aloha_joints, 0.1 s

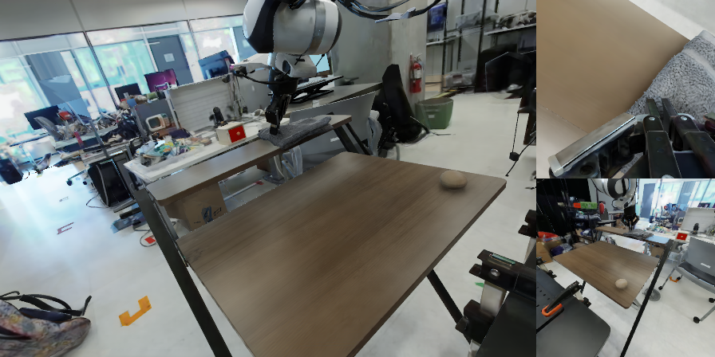R joints 12 70 -23 -51 40 138 128, 886 18 168, 40 14 -90, 53 -84 11, 9. Camera 285 416 341, 80 -45 -40, -56 -80 -21
[0.203, 1.219, -0.408, -0.892, 0.701, 2.415, 2.225, 0.10]

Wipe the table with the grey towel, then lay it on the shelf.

[0.203, 1.249, -0.416, -0.842, 0.693, 2.401, 2.268, 0.00]
